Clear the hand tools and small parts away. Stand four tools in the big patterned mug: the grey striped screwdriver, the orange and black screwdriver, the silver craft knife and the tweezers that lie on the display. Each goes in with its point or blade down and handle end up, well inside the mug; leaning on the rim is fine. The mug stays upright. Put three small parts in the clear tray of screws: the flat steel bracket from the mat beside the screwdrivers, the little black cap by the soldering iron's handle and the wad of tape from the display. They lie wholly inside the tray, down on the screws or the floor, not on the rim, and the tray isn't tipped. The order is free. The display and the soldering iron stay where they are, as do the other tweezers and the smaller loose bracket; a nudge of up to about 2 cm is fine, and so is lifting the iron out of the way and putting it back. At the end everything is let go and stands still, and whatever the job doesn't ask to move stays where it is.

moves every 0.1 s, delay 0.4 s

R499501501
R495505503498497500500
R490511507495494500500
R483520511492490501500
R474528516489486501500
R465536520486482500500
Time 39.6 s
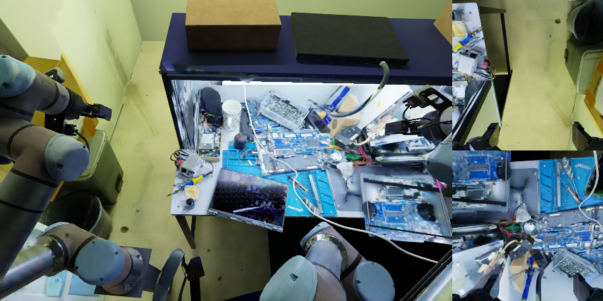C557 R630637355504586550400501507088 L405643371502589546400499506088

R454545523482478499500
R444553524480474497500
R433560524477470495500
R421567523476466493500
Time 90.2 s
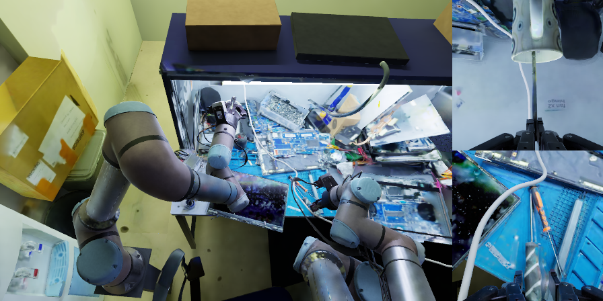C557 R594730334490597521590500544035 L513681429518512598402493519006

L502516511492499501494
L502517512492500501494
L503519512491500501494
L502516511493500501494
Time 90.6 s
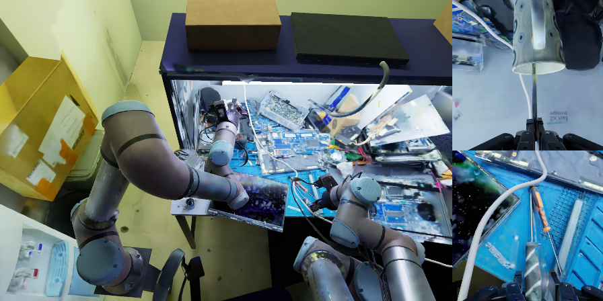C557 R594730334490597521590500544035 L514686432517519597402493519006

L502517511493499501494
L502517511492499501494
L502519512492499501494
L502518511492499501494
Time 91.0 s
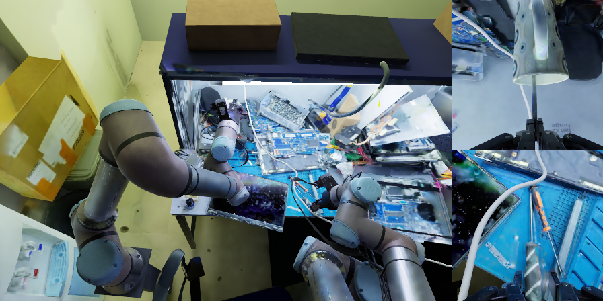C557 R594730334490597521590500544035 L515690434517526595402493519006

L502519511492499501494
L502520511492500501494
L502521512492500501494
L502519510493500501494
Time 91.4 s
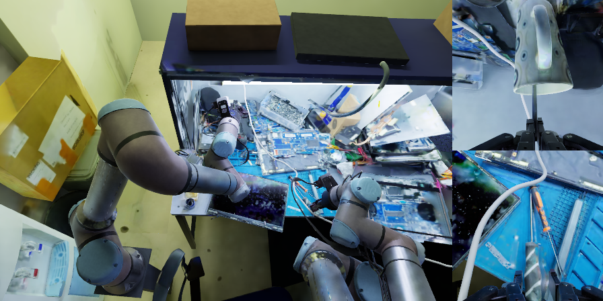C557 R594730334490597521590500544035 L516694437516532594402493519006

L502519511493499501494
L502519511493499502494
L502520512492499502494
L502519510493499502494
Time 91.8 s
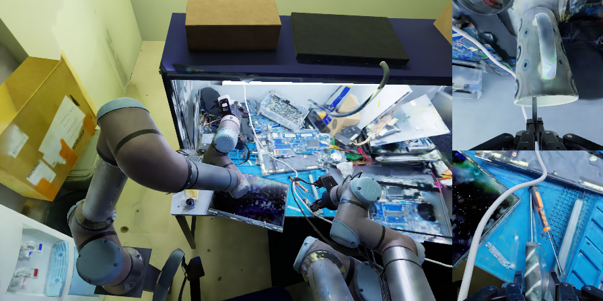C557 R594730334490597521590500544035 L517699439515538591402494519006

L501514508495500501514
L501509505497500500512
L500505503498500500512
L500503502499500500512
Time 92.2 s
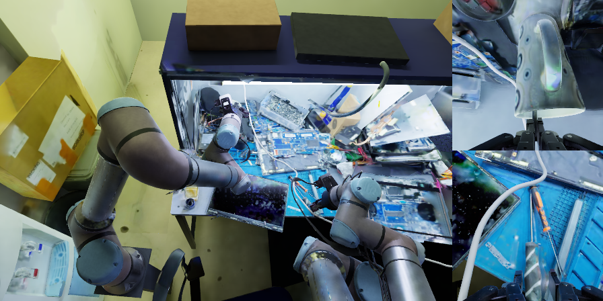C557 R594730334490597521590500544035 L517703441514543589402494519006

L499502501
hold
hold
hold
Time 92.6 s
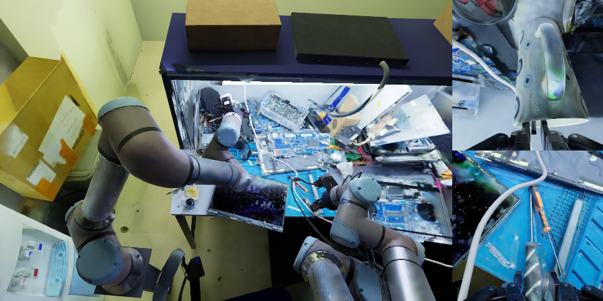C557 R594730334490597521590500544035 L518706443514546588402494519017

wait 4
L499490491507500499500
L497480482514500498500
L496470474520500497500
L495464468525500496500
L496471474520500496500
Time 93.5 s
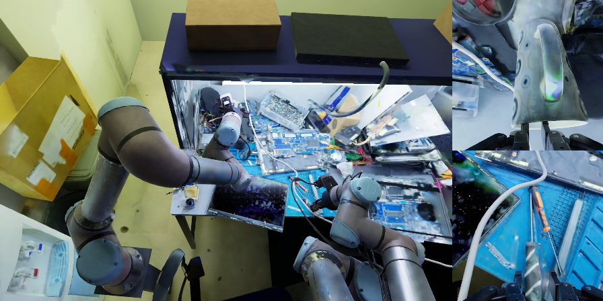C557 R594730334490597521590500544035 L518706443514547587402494519018

L496479481514500497500
L497488489508500498500
L498494494504500499500
L499497497
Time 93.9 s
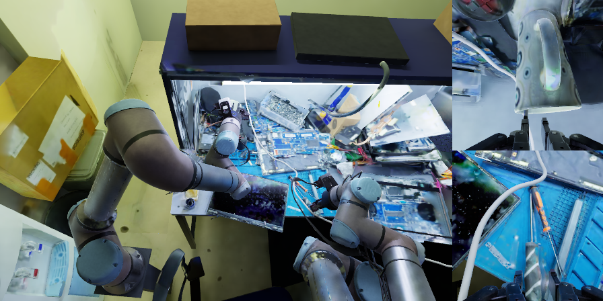C557 R594730334490597521590500544035 L517701439515536592402493518018

L500499498
hold
hold
hold
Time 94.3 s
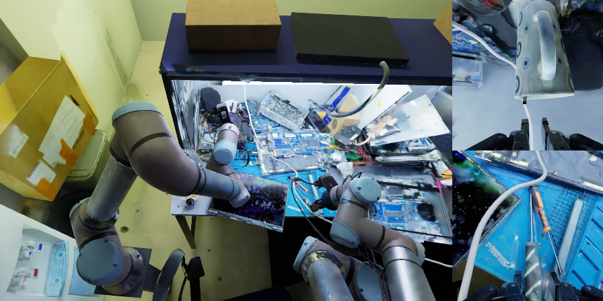C557 R594730334490597521590500544035 L516696435516524596402494517018

hold
hold
L502501499499500500500
L505503496496501499500
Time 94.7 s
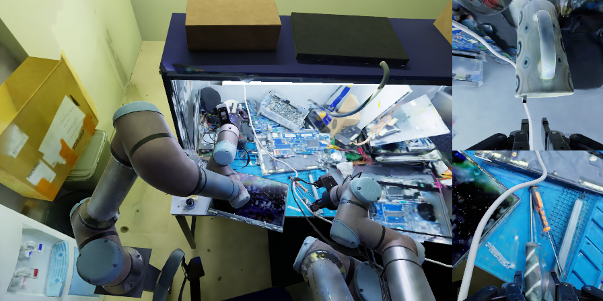C557 R594730334490597521590500544035 L516696435516524596402494517018

L510506490491503497500
L514511481486505495500
L517516471480505493500
L516524460474505491500
L512532448468503491500
L504540436463501490500
L494546425460497491500
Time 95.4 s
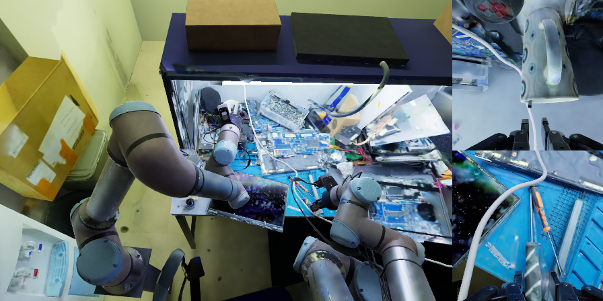C557 R594730334490597521590500544035 L518698432518530594402497520018

L483550416458493492500
L473550410457490494500
L464549407459487496500
L459544410462485498500
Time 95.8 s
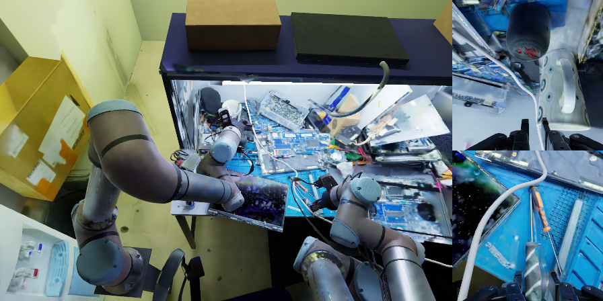C557 R594730334490597521590500544035 L521704423523547585403507523018

L457538417466484500500
L460530429472485501500
L468521447480488502500
L479513465487492501500
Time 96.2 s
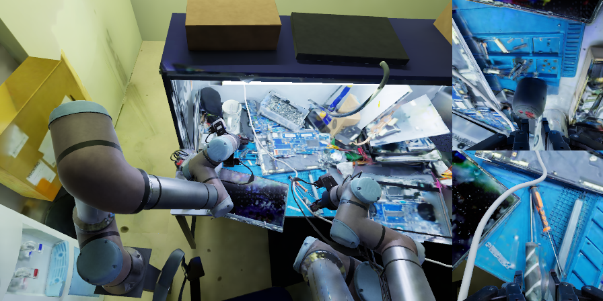C557 R594730334490597521590500544035 L516718401522575562402519511018

L487507480493495501500
L494503489496498500500
L497500495
L499499498
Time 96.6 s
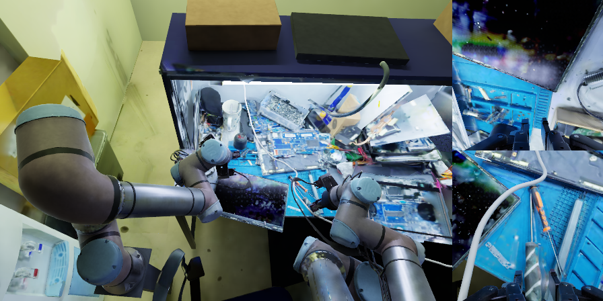C557 R594730334490597521590500544035 L507725385515588545402519496018

hold
hold
hold
hold
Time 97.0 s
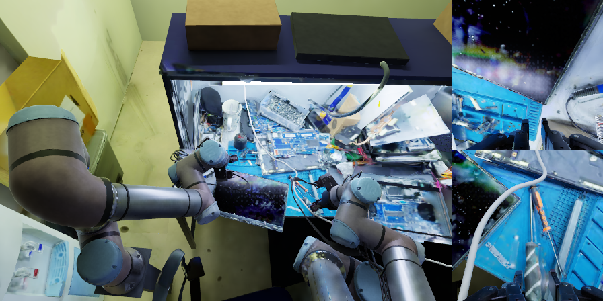C557 R594730334490597521590500544035 L504727380512591540402518491018

hold
L496503500498498501500
L486508499491493502500
L472514497481486503500
L459517493472479504500
L449516489465473504500
L448512485464471504500
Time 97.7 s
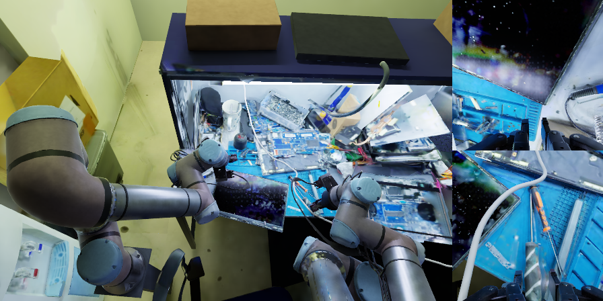C557 R594730334490597521590500544035 L503727380512591540402518490018

L456507485469475503500
L470503489479482502500
L482501493487489501500
L491500496493494501500
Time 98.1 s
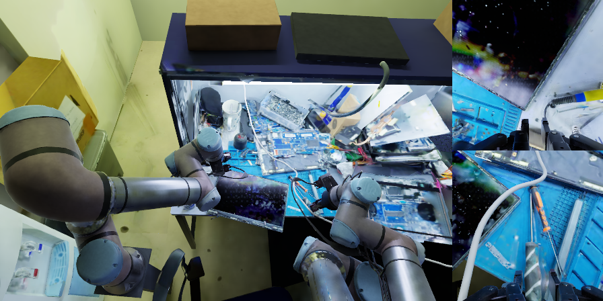C557 R594730334490597521590500544035 L494731379505597522404511473018

L497501498497497500500
L499501499
hold
hold
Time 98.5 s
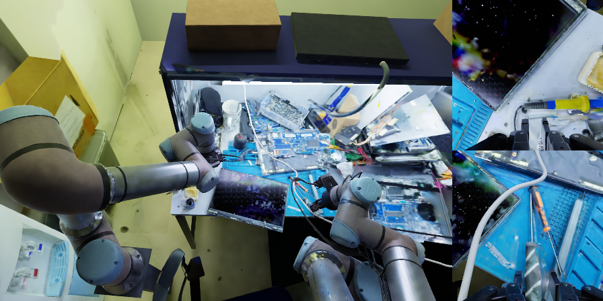C557 R594730334490597521590500544035 L486732376500600503410502457018

hold
hold
hold
hold
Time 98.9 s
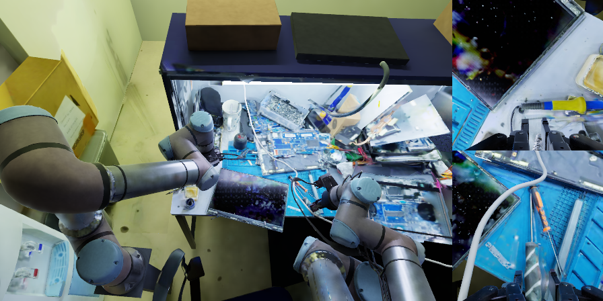C557 R594730334490597521590500544035 L485732376500600500411500454018

L500501500
L500502500
L500503500
L501503500
L501504500
L501504500
L501504500
L500504500
L500504500
L500504500
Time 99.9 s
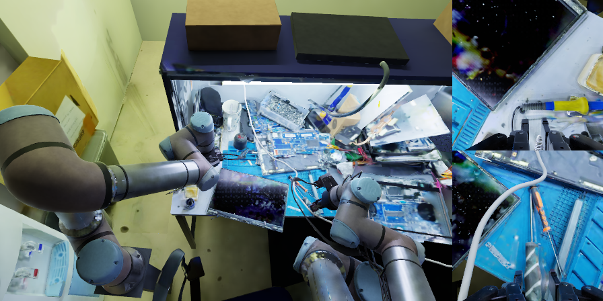C557 R594730334490597521590500544035 L485733376500600500411500454018

L500504500
L500504500
L501504500
L501505500
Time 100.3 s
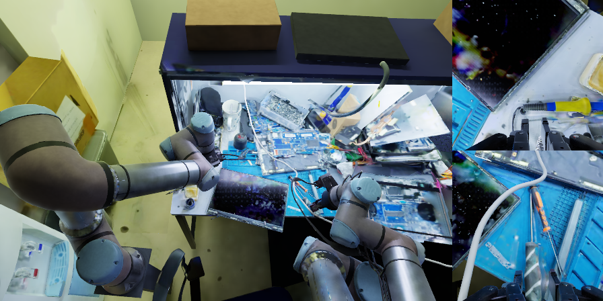C557 R594730334490597521590500544035 L486733376500600500411501454018

L501505500
L501505500
L500504500
L500504500
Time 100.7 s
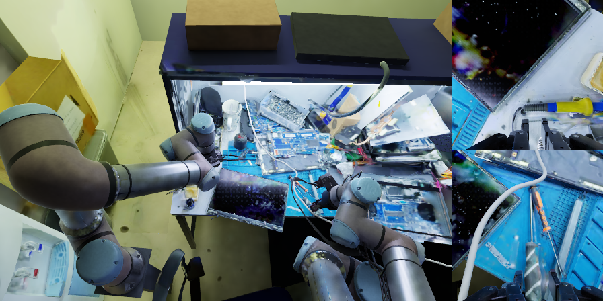C557 R594730334490597521590500544035 L486734376500600500411501454018

L500504500
L500504500
L500504500
L500504500
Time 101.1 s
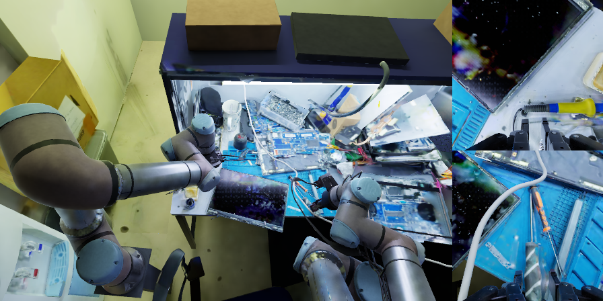C557 R594730334490597521590500544035 L486736376500600500411501454018

L501505500
L501504500
L500504500
L500504500
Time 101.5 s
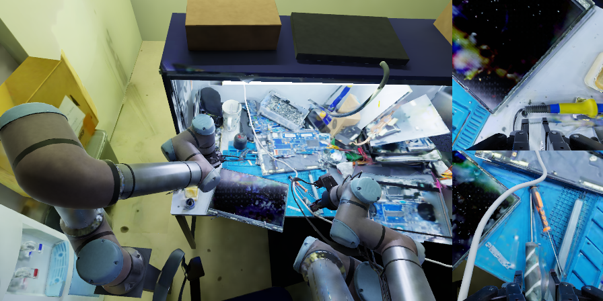C557 R594730334490597521590500544035 L486736376500600500411501454018

L500504500
L500505500
L500505500
L499505499
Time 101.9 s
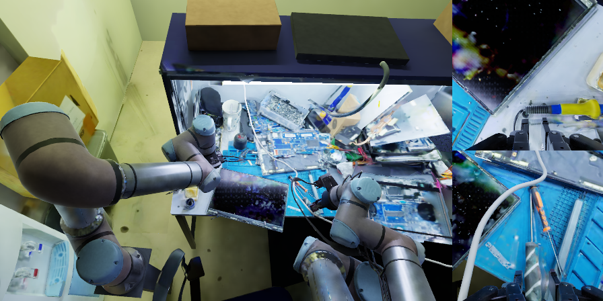C557 R594730334490597521590500544035 L486737376500600500411501454018

L499505499
L499504499
L499504499
L500504500
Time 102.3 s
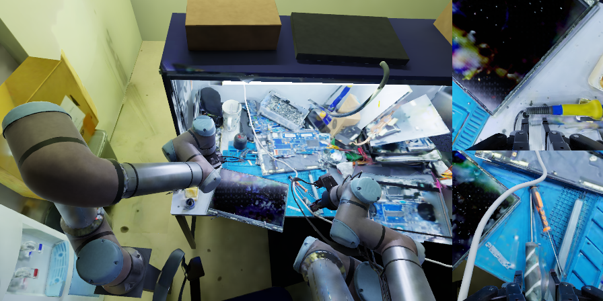C557 R594730334490597521590500544035 L487738377500600500411501454018

L500504500
L500504500
L501504500
L501503500
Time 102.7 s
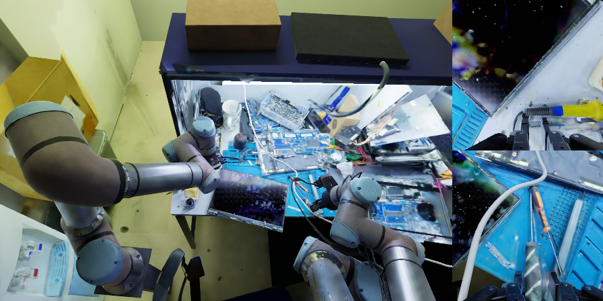C557 R594730334490597521590500544035 L486739376500600500411501454018

L502503500
L502503500
L502503500
L503503500
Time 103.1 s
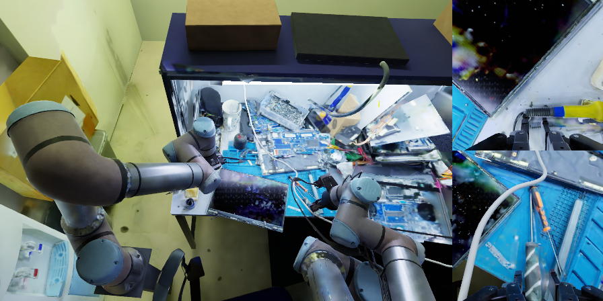C557 R594730334490597521590500544035 L487740377500600500411500454018

L503502500
L503502500
L504502501
L504501501
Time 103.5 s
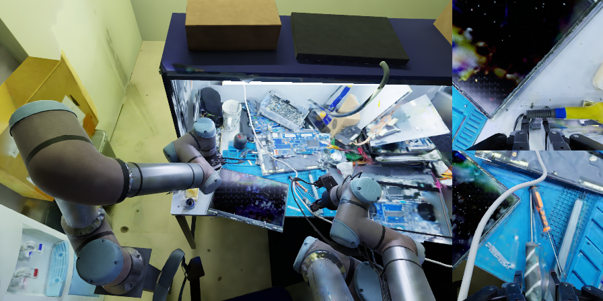C557 R594730334490597521590500544035 L487741377500600500411500454018

L504501501
L504501501
L504501501
L504501501
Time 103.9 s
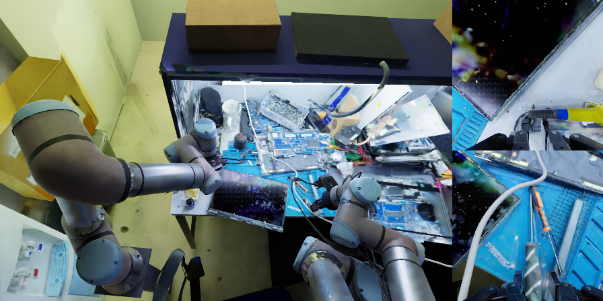C557 R594730334490597521590500544035 L487742376500600500411500454018

L505502501
L505502500
L504501500
L503500500
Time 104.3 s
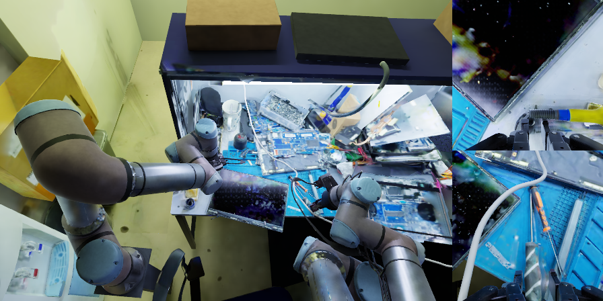C557 R594730334490597521590500544035 L488742377500600500411500454018

hold
hold
hold
hold
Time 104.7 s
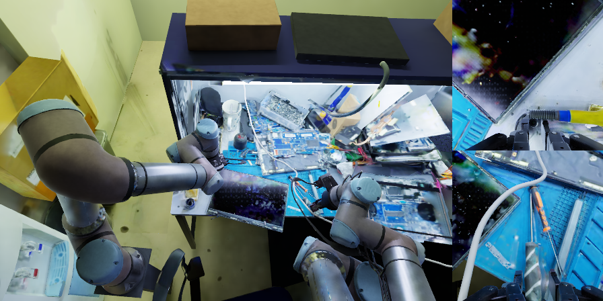C557 R594730334490597521590500544035 L489743377500600500411500454018

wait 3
L499501500
hold
L499502500
L499502500
L500502500
L500502500
L499503500
L499503500
L499503500
L499502500
L500500500
hold
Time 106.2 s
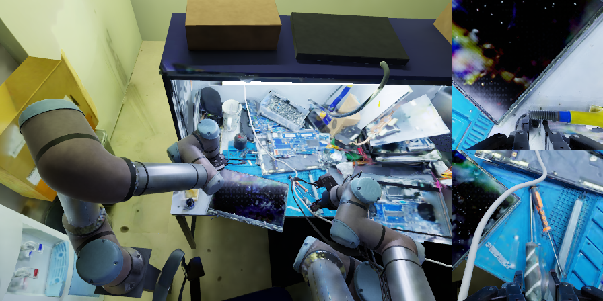C557 R594730334490597521590500544035 L490743377500600500411500454018

L500499500
L499498499
L499497499
L500496500
L500495500
L501495501
L501496501
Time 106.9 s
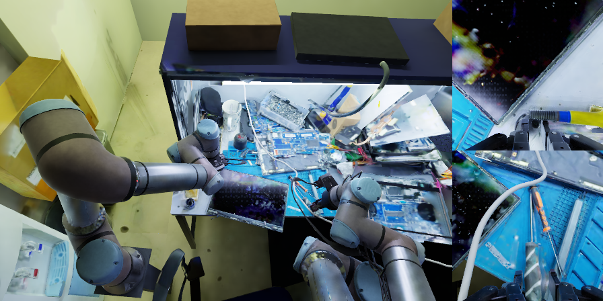C557 R594730334490597521590500544035 L490743377501600500411501454018

L501497501
L501497501
L501498501
L501498501
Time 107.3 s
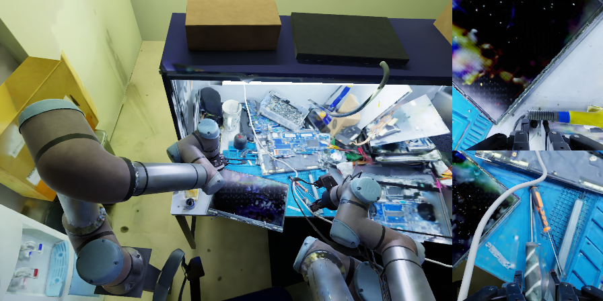C557 R594730334490597521590500544035 L489743377500600500411500454018

hold
hold
hold
hold
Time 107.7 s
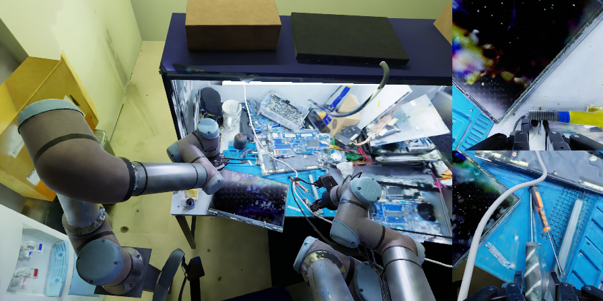C557 R594730334490597521590500544035 L490742377500600500411500454018

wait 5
L499503499
L498505498
L498505498500500500482
L498505498500500500482
L499503499500500500482
L499502499
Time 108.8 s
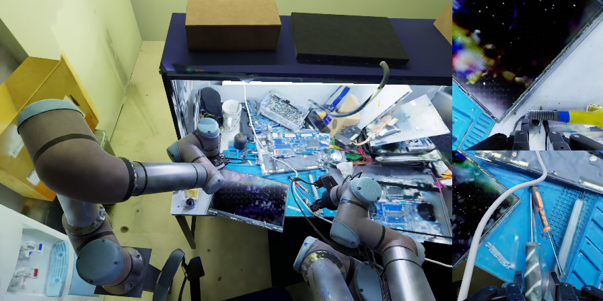C557 R594730334490597521590500544035 L490742377500600500411500454018

L499502499500500500490
L499502499500500500490
L499501499500500500490
L500501499
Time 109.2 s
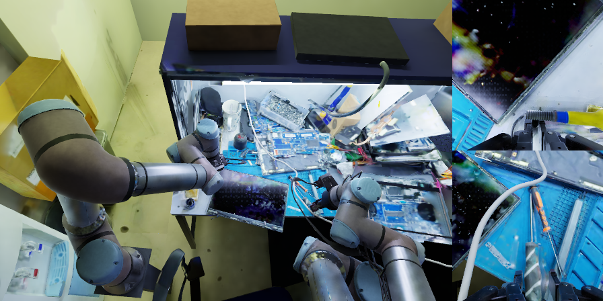C557 R594730334490597521590500544035 L490743377501600500411501454010

hold
hold
hold
L494492499
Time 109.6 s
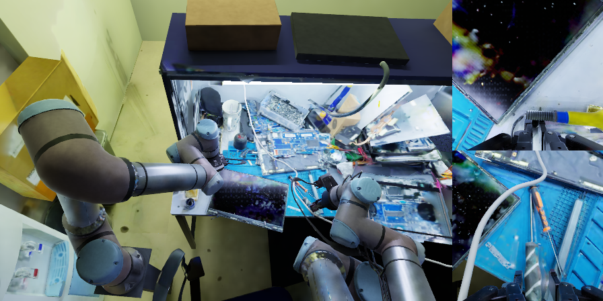C557 R594730334490597521590500544035 L490743377501600501411501454010

L489484498
L489468498
L491453499
L506441511507500504490
L520432524514500507490
L521445524514500507490
L517461519511500506490
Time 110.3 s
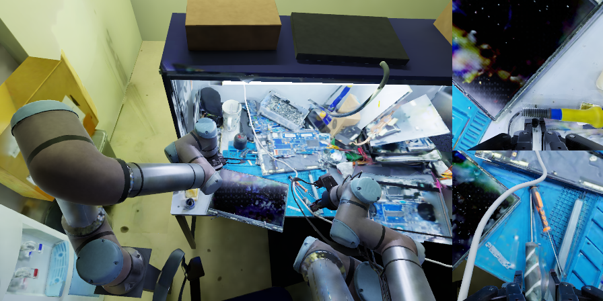C557 R594730334490597521590500544035 L488740376500600500411501454010

L511476512507500503490
L506487506503500502490
L503493503
L502495502
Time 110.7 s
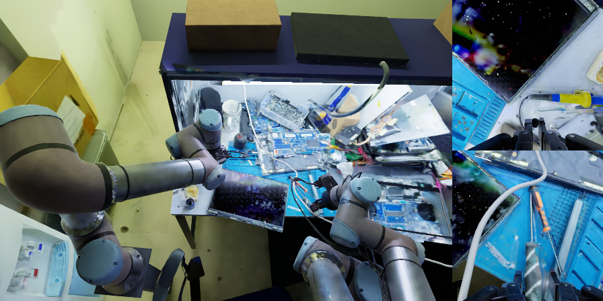C557 R594730334490597521590500544035 L490726380496600508411500454010

L501497501
hold
hold
hold
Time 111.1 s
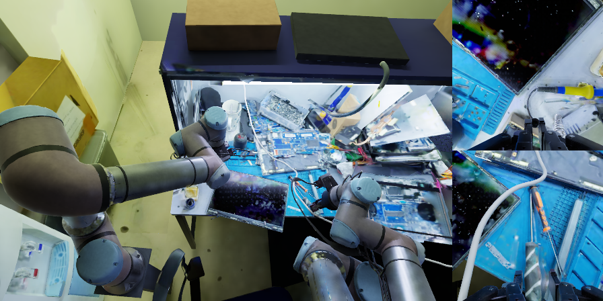C557 R594730334490597521590500544035 L492722382494599512411500455010

hold
hold
L505500505501501499490
L519498519504505498490
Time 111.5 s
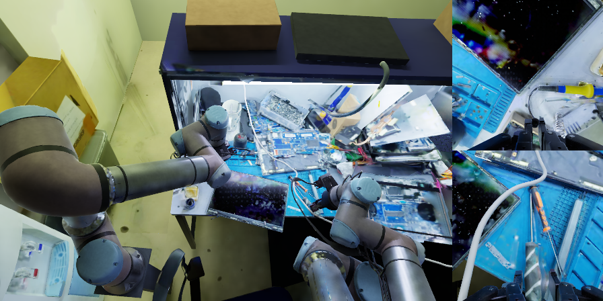C557 R594730334490597521590500544035 L493722382494599512411500455010

L540494541509511497490
L565490566515518497490
L589486590521524497490
L576489576518520497490
L589487589521523498490
L599487599525526499490
L581490581521521500490
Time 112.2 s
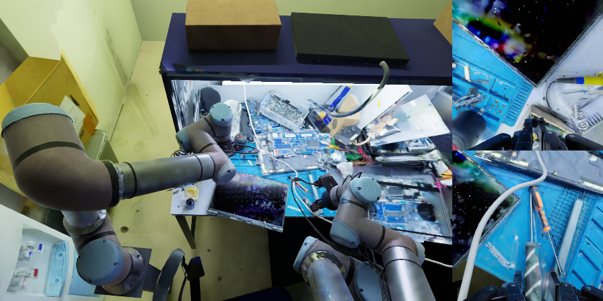C557 R594730334490597521590500544035 L501720390498598519408505462010

L591489591525523501490
L596490595528524503490
L577493576523519503490
L580494579526520504490
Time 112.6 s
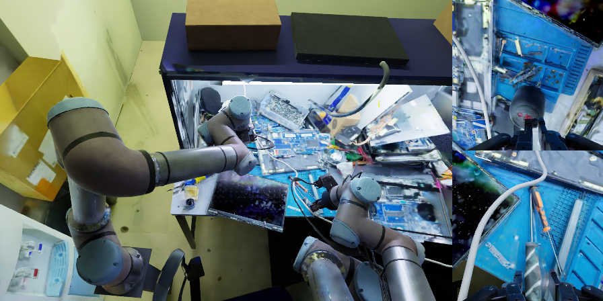C557 R594730334490597521590500544035 L520717408504594533403512479010

L578496577527519505490
L576497576529518507490
L570499570528516507490
L557501558525512507490
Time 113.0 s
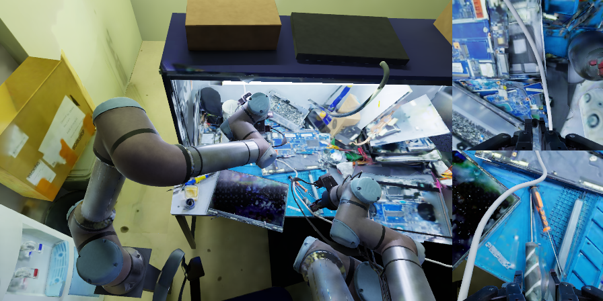C557 R594730334490597521590500544035 L545714432513584553401514503010

L541502542519509506490
L526503526512505504490
L515503514507503502490
L508503507504501501490
